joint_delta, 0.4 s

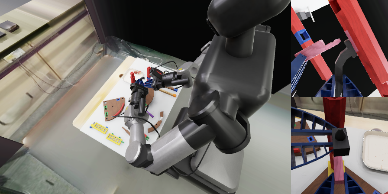R joints -17 -36 63 -121 32 64 -21, 371 -56 144, 83 22 -52, 26 -97 1, 12. L joints -35 48 -64 -93 10 -15 -95, 398 -38 197, 42 -88 -20, 84 30 46, 10. Camera 104 436 910, 24 -45 -86, -88 -47 0

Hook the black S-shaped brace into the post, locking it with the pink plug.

R487504494508483497498488 L500500500500500500500490
